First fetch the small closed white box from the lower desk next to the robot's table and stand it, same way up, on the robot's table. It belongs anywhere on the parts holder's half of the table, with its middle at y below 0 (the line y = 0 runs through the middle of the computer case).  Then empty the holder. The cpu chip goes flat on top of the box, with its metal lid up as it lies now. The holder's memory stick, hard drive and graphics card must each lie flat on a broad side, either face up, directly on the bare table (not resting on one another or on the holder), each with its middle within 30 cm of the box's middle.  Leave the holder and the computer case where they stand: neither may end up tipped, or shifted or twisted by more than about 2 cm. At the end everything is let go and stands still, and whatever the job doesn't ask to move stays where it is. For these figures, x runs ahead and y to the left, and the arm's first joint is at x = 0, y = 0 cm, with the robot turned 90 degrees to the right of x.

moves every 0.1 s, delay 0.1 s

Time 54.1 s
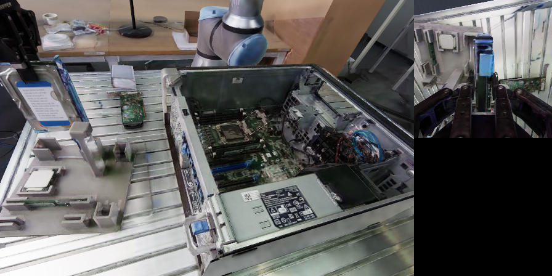C546 R424561339510599487484514598025

R466512578476491496490
R470510574476492499490
R474508566477494502490
R480506555480495503490
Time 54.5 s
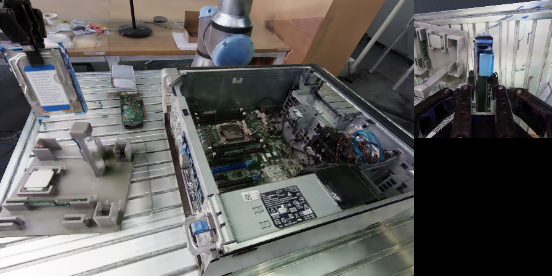C546 R417564357514594469478533592025

R485504541485497504490
R491502526490498503490
R495501515494499502490
R498501508497499501490
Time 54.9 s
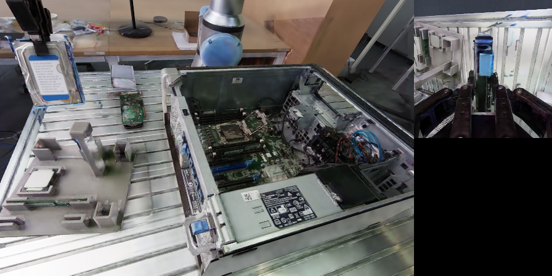C546 R414564365512591460475542587025

R499501504
hold
hold
hold
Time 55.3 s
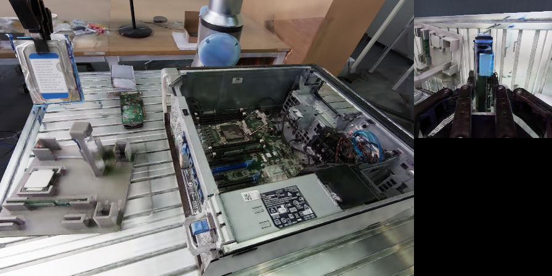C546 R414564365512591459474542587025

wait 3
R500506499495501498490
R500511499491501497490
R500516499486500496490
R500519499483500495490
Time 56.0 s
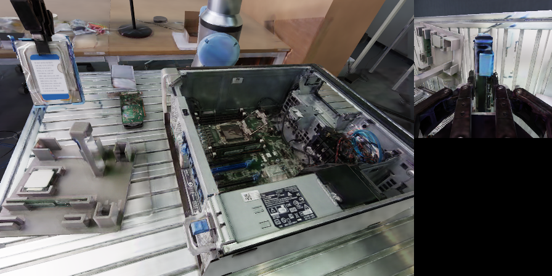C546 R414566365513588455475547585025

R500521499482500495490
R500522498481500494490
R500522498481500494490
R500522498480500494490
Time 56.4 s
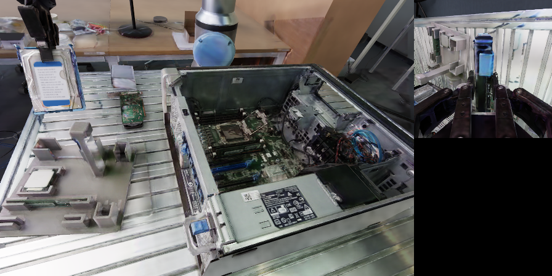C546 R414571365517580442478560577025

R500522499480500494490
R500522499480501494490
R500522499480501494490
R500522499481501494490
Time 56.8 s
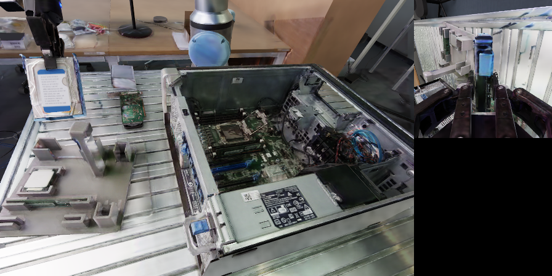C546 R414577365521567428481575564025

R500522499481500494490
R500522499481500494490
R500522499480500494490
R499522499480500494490
